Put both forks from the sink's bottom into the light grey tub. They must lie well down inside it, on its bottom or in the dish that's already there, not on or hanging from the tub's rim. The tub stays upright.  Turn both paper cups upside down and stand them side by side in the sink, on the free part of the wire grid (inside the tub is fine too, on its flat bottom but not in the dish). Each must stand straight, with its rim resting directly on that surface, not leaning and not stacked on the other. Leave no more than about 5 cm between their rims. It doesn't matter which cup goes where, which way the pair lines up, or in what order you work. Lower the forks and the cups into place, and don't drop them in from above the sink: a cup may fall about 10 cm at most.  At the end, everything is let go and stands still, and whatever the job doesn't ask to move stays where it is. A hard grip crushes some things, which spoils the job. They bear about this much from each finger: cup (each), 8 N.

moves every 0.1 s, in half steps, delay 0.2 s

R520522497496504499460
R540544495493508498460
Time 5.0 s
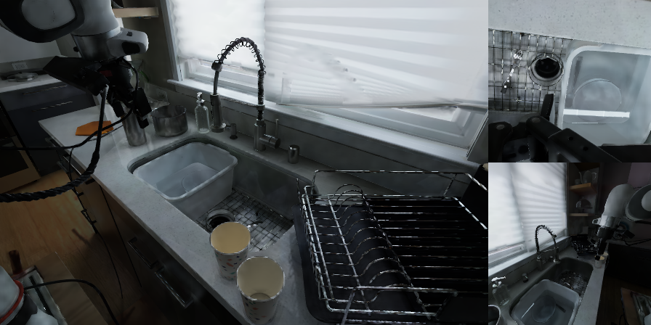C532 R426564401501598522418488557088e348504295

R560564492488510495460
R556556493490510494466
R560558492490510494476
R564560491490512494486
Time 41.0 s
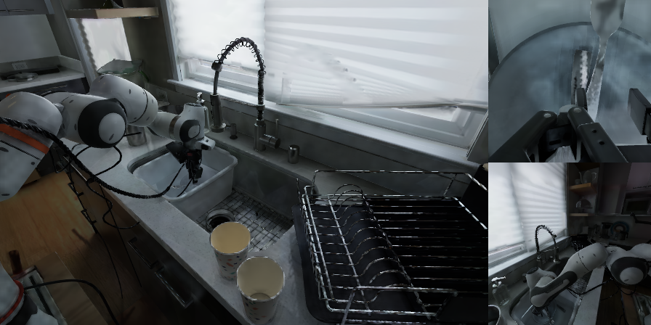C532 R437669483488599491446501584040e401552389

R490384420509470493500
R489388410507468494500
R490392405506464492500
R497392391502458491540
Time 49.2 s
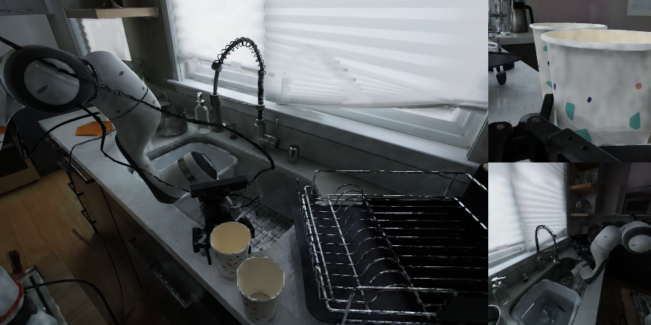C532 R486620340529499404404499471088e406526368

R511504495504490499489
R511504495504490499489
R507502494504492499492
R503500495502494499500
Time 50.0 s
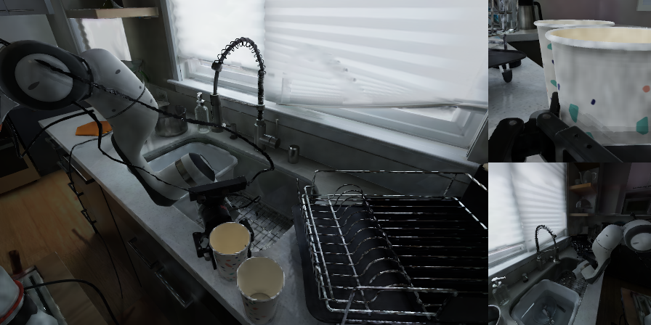C532 R487620338533500406406500467077e405524366

R501500504
hold
R501488502
R502476501
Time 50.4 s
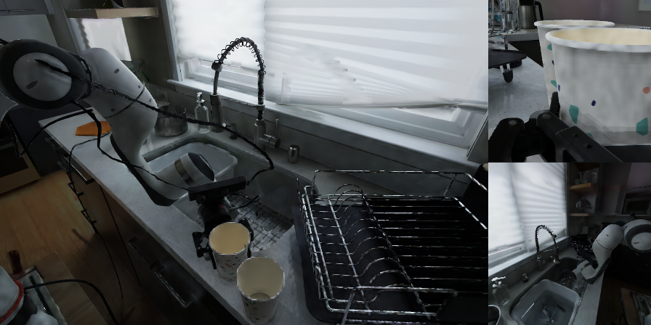C532 R487620338533501406406500467077e405524366

R502466499
R500458500
R498452499
R496448499
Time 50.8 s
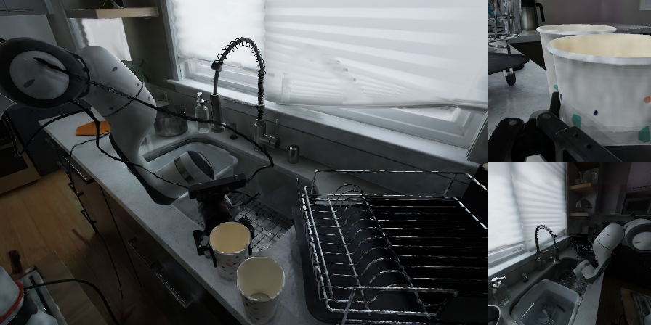C532 R488618339534501406406502466077e404523365

R493458498495502505500
R493468498495502505500
R493478498493502506500
R493482498493502504500
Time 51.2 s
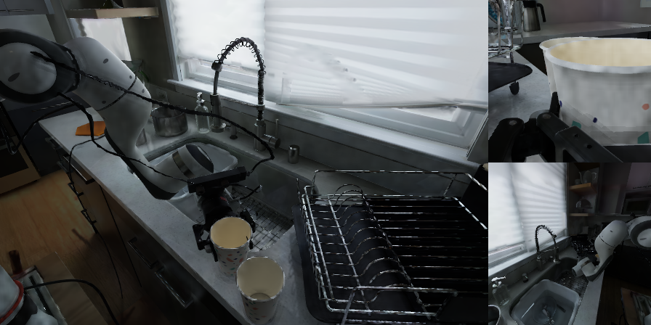C532 R488614339534502406406503466077e402520363

R494486500493502504500
R496486499493502504500
R496486499495502504500
R498490501
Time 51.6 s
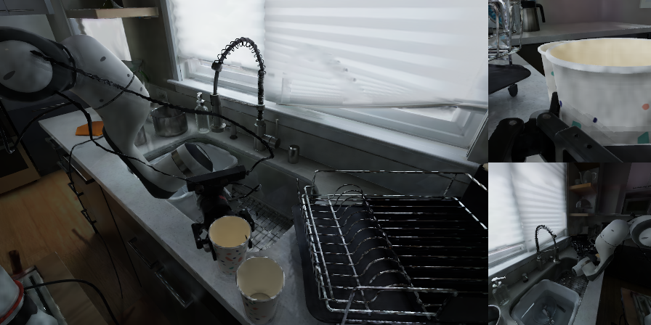C532 R488613339534502406406502466077e402519363

R500494500
hold
hold
hold
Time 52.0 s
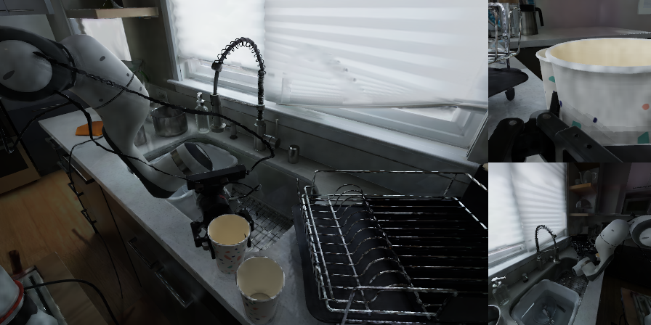C532 R487611338533500406406500467077e401519363

hold
R516500512502512491500
R532500524503524481500
R545504535505536474500
R552518539508544469500
R557530540507546465500
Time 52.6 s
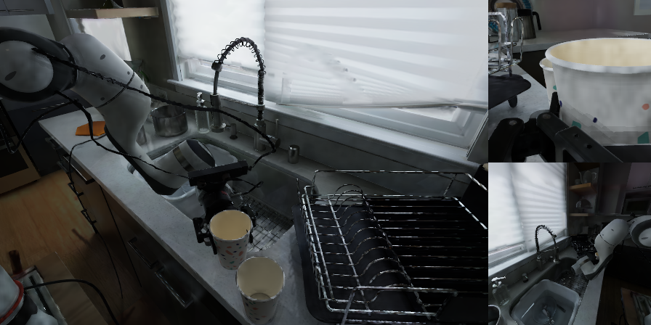C532 R489608340530500404405504470077e402520363

R559536540504548463500
R544540531507536429500
R529542523508524394500
R513538515507516369500
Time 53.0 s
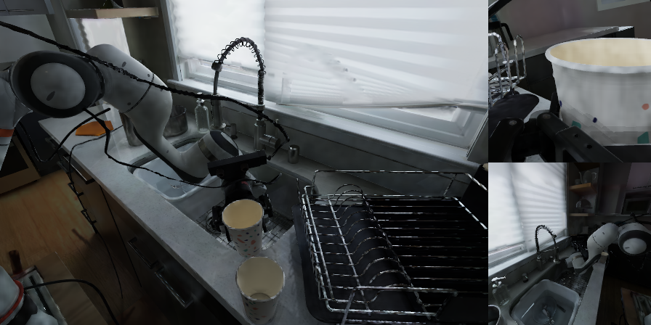C532 R496606345511500401403520489077e409530369

R501530512506510357500
R497524511505508353500
R497522511506506351500
R499524511506504349500
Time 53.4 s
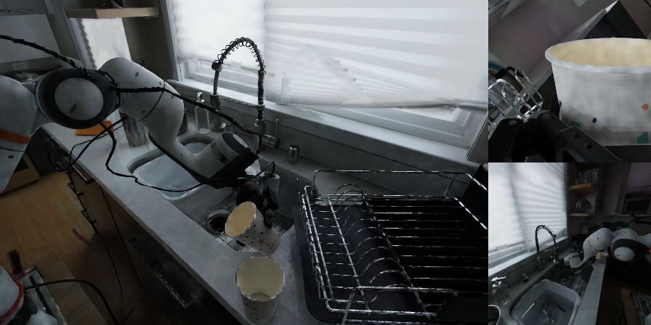C532 R499609345505500400431573497077e412537373

R503528510508502348500
R507532509508500348500
R508532506508500348500
R508532506506500351500
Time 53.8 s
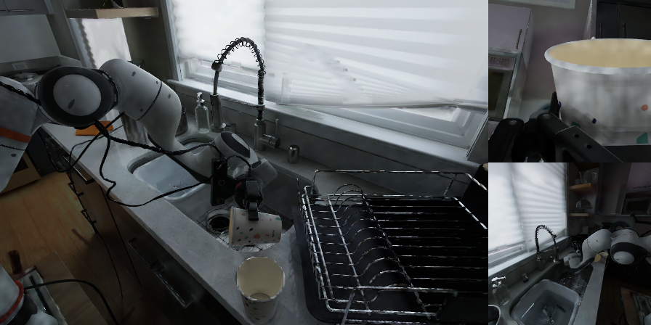C532 R498608346503499400509600499077e409538376

R508532506506500351500
R508532506506498351500
R508530506506498349500
R509544493505498376500
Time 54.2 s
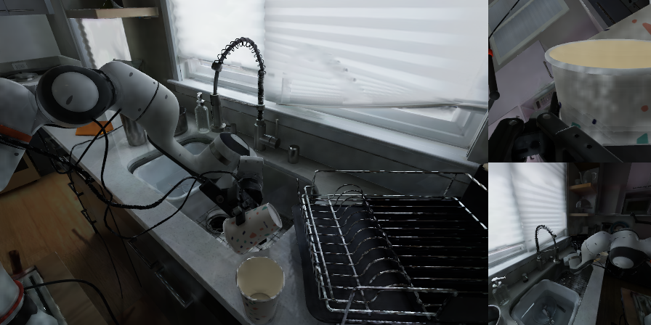C532 R498608346502498400567574500077e407540379

R509558481505498405500
R507570467504498426500
R507574459505498434500
R504570470504498453500
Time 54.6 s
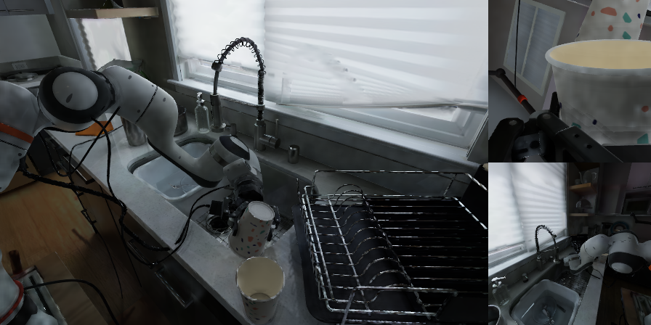C532 R498611345502499400598520502077e405543382

R503562482505498472500
R503548495504500484500
R502536501505500488500
R503530503504500491511
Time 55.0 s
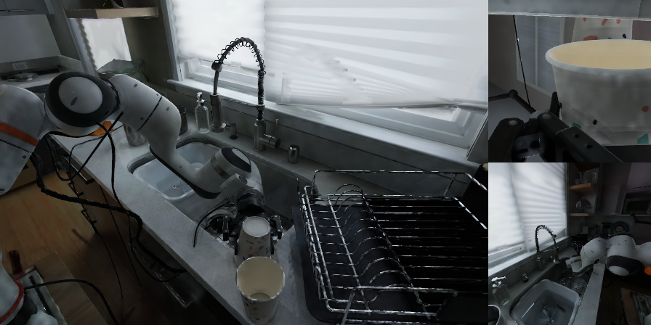C532 R498617340502498400600504502077e406546383

R505526505504498493511
R505526505504498493508
R505526505504498493500
R505522503503500495500
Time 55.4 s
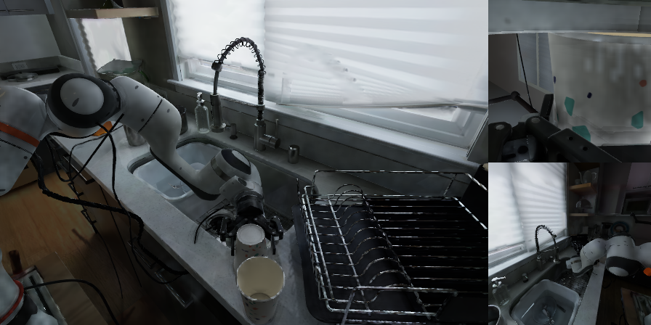C532 R498618340502498400600502502088e406547384

R504516501
R504508501
R505502503
R503498503
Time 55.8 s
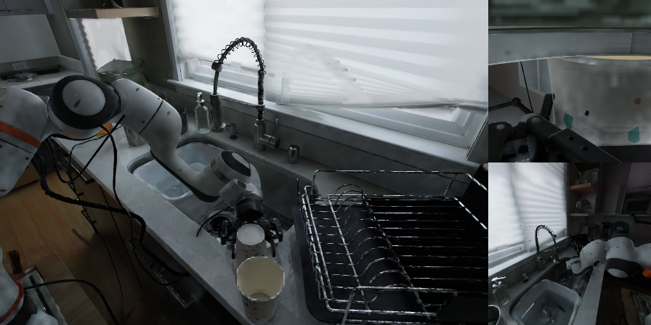C532 R498621340502499400600500502088e406548384

hold
R502468506517500501500
R501438510534500501500
R499414513549500503500
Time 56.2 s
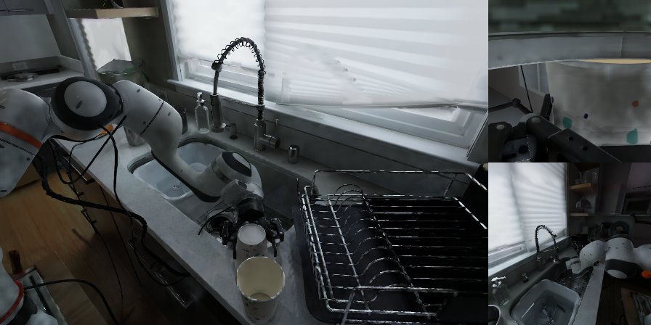C532 R499621341503499400600499503088e406547384

R491402513560500506500
R483424505565500509500
R475452499567498510500
R471482493565496511500
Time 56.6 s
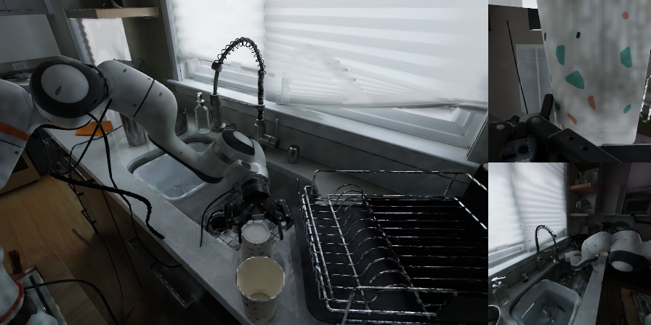C532 R503610344503517401600495502088e404537379

R471500492563496511500
R471510492561496512500
R473510493561494510500
R474508495563494509500
